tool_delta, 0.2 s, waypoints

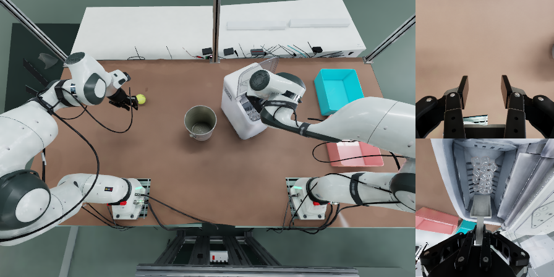R 335 746 487, 48 81 35, -53 -6 85, 19. L -416 794 443, 12 99 0, 99 -12 0, 45. Camera 1066, -1 95 32, 100 1 0

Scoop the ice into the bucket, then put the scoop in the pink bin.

R498501501499499500482 L500500500500500500499
